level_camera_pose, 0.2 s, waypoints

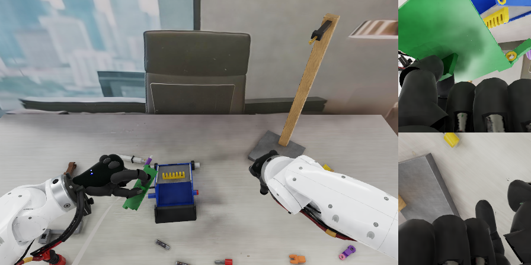R 189 617 376, 1 99 -14, -11 -13 -99, 24, tips -17 -131 192, -8 -160 191, -19 -117 104, -8 -115 99, 5 -116 88. L -135 526 310, 83 52 -21, 41 -30 86, 3, tips -8 151 192, -7 157 185, -13 122 113, 1 121 103, 13 122 90. Camera 695, 0 73 69, 100 0 0
R547654344501599486489487401024t500500500i500500500m500500500r500500500l500500500 L466632328583552479541470586003t500500500i500500500m500500500r500500500l500500500

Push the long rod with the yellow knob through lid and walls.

R552656345510599490488491401027t501499500 L467632328578558477548468582000
